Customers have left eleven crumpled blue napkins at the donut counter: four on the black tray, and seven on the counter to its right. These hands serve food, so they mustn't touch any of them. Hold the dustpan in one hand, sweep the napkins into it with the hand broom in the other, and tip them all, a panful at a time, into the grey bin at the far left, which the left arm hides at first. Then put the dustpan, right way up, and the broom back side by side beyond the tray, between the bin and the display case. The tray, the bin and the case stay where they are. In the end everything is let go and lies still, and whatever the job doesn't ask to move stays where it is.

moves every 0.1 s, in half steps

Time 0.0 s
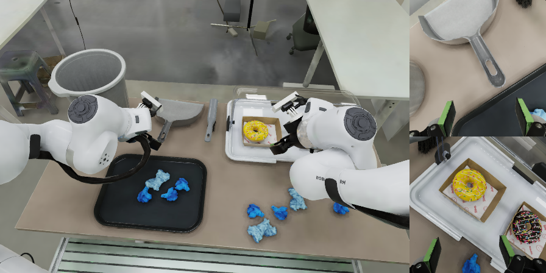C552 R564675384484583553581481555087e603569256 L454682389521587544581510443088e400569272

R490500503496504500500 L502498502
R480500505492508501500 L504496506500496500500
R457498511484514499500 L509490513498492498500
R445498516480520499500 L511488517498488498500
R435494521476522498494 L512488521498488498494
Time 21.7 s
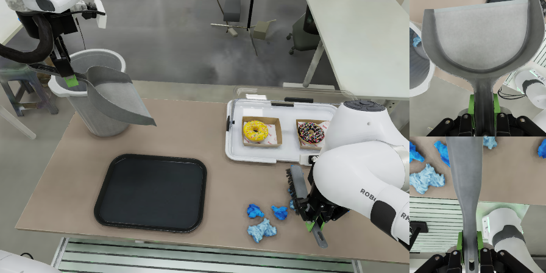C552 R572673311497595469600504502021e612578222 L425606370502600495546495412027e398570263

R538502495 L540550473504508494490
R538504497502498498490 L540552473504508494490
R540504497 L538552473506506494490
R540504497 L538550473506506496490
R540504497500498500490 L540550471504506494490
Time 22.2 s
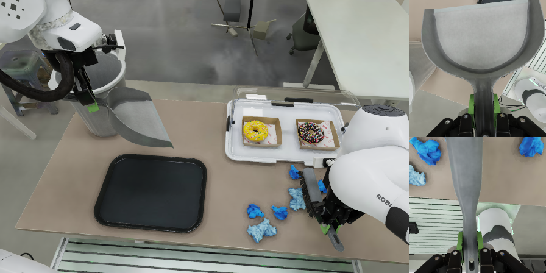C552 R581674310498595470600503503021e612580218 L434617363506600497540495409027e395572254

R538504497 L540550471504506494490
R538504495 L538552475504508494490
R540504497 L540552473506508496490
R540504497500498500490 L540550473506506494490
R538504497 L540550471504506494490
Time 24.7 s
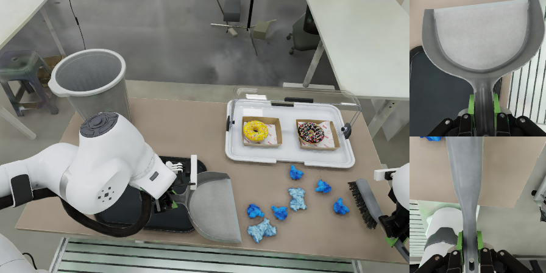C552 R625681304502595469600500508021e607584211 L480675328529596502510499401027e384577243

R508500503 L508506495
R508500503 L508508495502502498490
R510500501 L512512495
R512500501 L512514495
R512500503 L510510495502502498490
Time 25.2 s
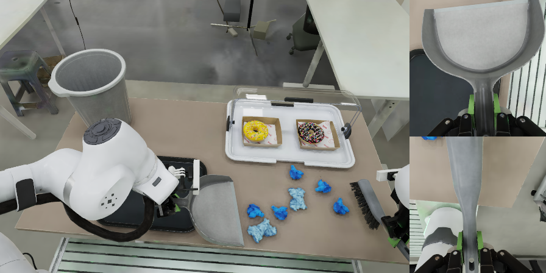C552 R626681304502595469600500508021e606584211 L482677327529596503509500400027e384577244

R508500503 L508506497
R504500504e512500499 L504504498
R502500504e512502499
R502498504
R502498502
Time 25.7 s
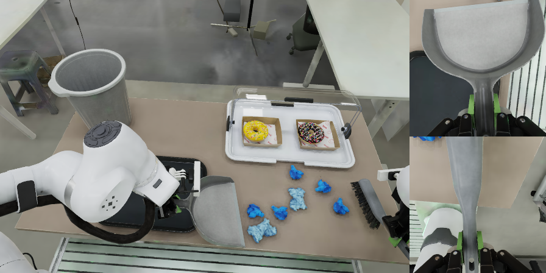C552 R627681304502595469600500508021e608584211 L483678326530595503509500400027e384577245

hold
hold
hold
hold
hold
hold
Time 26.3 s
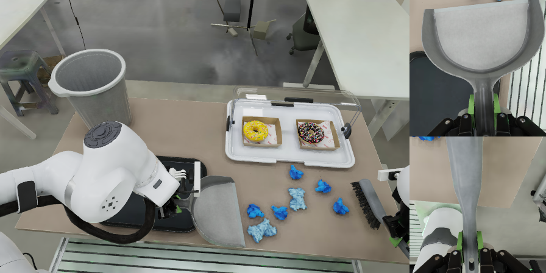C552 R627681304502595469600500508021e608584212 L483678326530595503509500400027e384576245

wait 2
R500508502 L502508502
R500516502 L502516502
R500536500 L504532502
R500546500502498500490 L506542502
R494542498 L508536501
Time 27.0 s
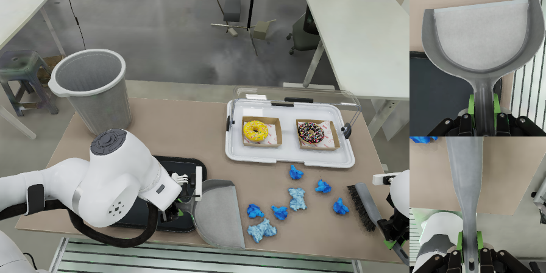C552 R627688305503595470600500508021e609582214 L484685326530595503509500400027e387574249

R488528499 L508524501
R462512497 L520510501
R435504495 L534510502500500498490
R431498493 L538510503
R437498493 L538508505500500496490
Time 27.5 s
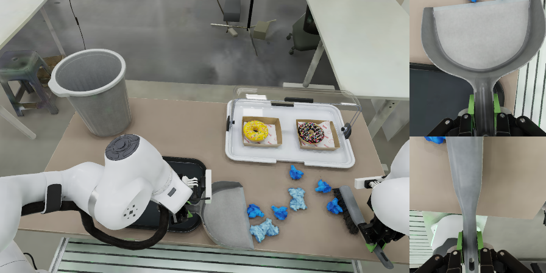C552 R615691304503595470600500509021e611583212 L491688327532595503509500400027e393572257

R435500493 L540504503
R427500491 L544504503
R427498491 L542504505500500498490
R429498491 L538502505
R431500491 L534502504500498498490
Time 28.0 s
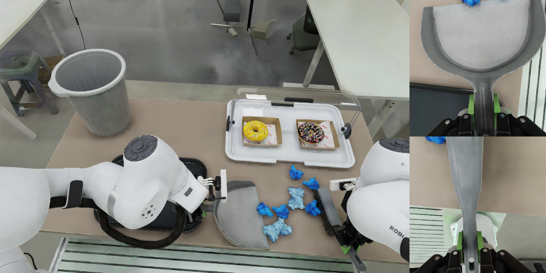C552 R597691302503595470600500509021e616584212 L501689328534594503508500400027e400570263

R429500493 L522500502
R429500495 L508500503
R429500495
R429500495
R429500493
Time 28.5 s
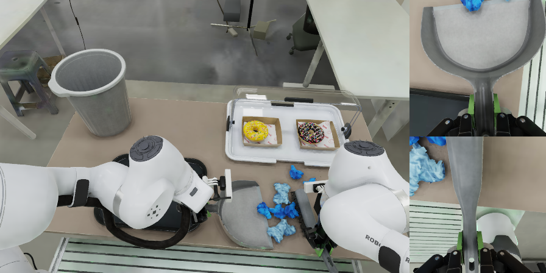C552 R579691300503595470600500509021e619581218 L503690328534594503509500400027e402570265

R431500493
R431500493
R429500495
R429498495
R429496495499500508490
